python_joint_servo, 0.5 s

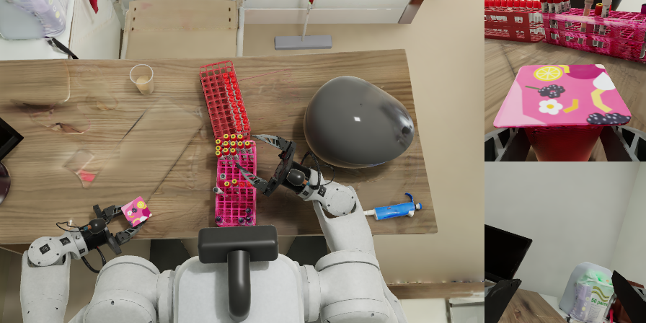R joints -106 -64 82 -108 24 -32 49, 348 -29 240, 38 86 34, 81 -49 32, 81. L joints 131 -49 -108 -89 -32 -23 -68, 250 274 33, 47 -82 -32, -87 -50 0, 49. Camera -46 -6 1268, 34 -1 -94, -3 -100 0
right.servo_j([-1.847, -1.122, 1.434, -1.877, 0.415, -0.552, 0.853])
right.gripper.move(0.081)
left.servo_j([2.289, -0.848, -1.892, -1.551, -0.555, -0.394, -1.192])
left.gripper.move(0.049)

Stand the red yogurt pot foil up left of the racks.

right.gripper.move(0.082)
left.servo_j([2.273, -0.853, -1.878, -1.534, -0.548, -0.406, -1.190])
left.gripper.move(0.082)
